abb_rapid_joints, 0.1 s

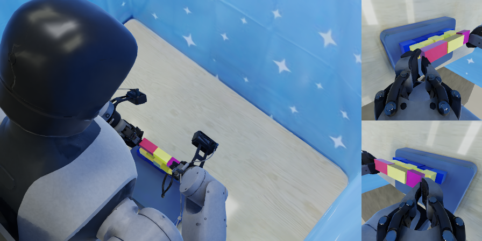R joints -90 -51 66 -132 -32 28 67, 272 -69 136, 23 58 -78, 27 -81 -52, 0. L joints 100 -60 -70 -134 37 32 -65, 254 80 133, 28 -54 -80, -5 -84 55, 0. Camera -100 -433 1369, 35 33 -88, 69 -72 0
T_ROB_R: MoveAbsJ [-89.5,-51.4,66.2,-131.9,-31.5,27.8,66.8], vmax, fine, tool0;
T_ROB_R: g_MoveTo 0.0;
T_ROB_L: MoveAbsJ [100.3,-59.9,-70.2,-134.4,37.3,32.1,-64.9], vmax, fine, tool0;
T_ROB_L: g_MoveTo 0.0;

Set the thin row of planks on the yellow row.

T_ROB_R: MoveAbsJ [-89.7,-51.7,65.8,-132.2,-30.9,27.4,66.7], vmax, fine, tool0;
T_ROB_L: MoveAbsJ [100.4,-60.2,-70.0,-134.8,36.9,31.7,-65.0], vmax, fine, tool0;
